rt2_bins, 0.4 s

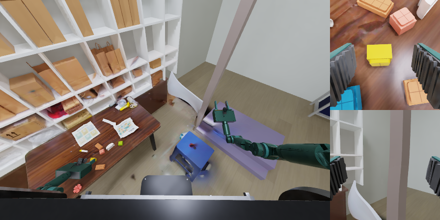R 677 -452 244, 94 0 33, 0 -100 1, 80. L 269 555 66, 65 -3 -76, -4 -100 1, 53. Base. Camera 61 1 891, 64 1 -77, 1 -100 -1

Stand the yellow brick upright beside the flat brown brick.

0 128 128 128 128 128 128 0 126 127 126 130 131 124 91 128 128 128
